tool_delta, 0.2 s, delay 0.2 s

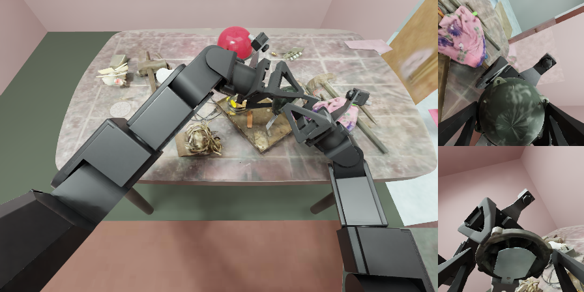R 151 317 291, -78 -41 48, 27 46 84, 94. L 143 313 297, 92 37 -11, 28 -84 -46, 78. Base. Camera 531, 0 87 49, 100 0 0

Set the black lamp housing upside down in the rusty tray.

R501495499502501499504 L500500500500500500459 B500500500
